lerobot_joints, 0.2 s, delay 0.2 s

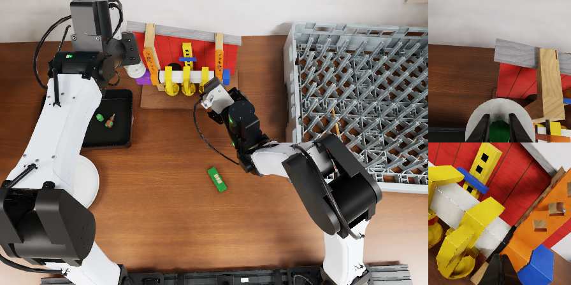R joints 31 122 58 55 13 -27, 499 -1 118, 94 30 -17, 34 -81 48, 3. L joints -3 108 99 -31 -3 -7, 539 222 245, 76 -1 -65, 5 -100 7, 15. Camera 70 27 792, 36 -1 -93, -4 -100 0
{"right_j1.pos": 30.6, "right_j2.pos": 122.1, "right_j3.pos": 57.9, "right_j4.pos": 54.5, "right_j5.pos": 13.0, "right_j6.pos": -27.4, "right_grip.pos": 3, "left_j1.pos": -3.3, "left_j2.pos": 108.2, "left_j3.pos": 99.0, "left_j4.pos": -31.0, "left_j5.pos": -3.1, "left_j6.pos": -7.3, "left_grip.pos": 16}

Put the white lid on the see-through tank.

{"right_j1.pos": 30.6, "right_j2.pos": 122.1, "right_j3.pos": 57.9, "right_j4.pos": 54.5, "right_j5.pos": 13.0, "right_j6.pos": -27.4, "right_grip.pos": 2, "left_j1.pos": -3.3, "left_j2.pos": 108.4, "left_j3.pos": 98.4, "left_j4.pos": -30.4, "left_j5.pos": -3.1, "left_j6.pos": -7.3, "left_grip.pos": 2}
